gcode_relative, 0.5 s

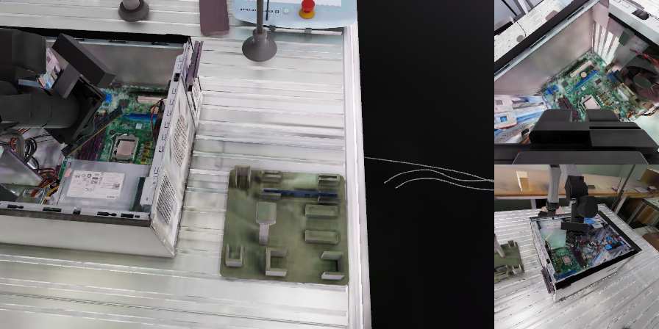R 345 219 104, 55 16 -82, -1 -98 -19, 2. Camera 255 -239 676, 34 30 -89, 64 -77 -2

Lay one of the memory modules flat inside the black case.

G91 G1 X-4.3 Y5.0 Z-25.3 A2.4 B0.1 C0.2 S0.0
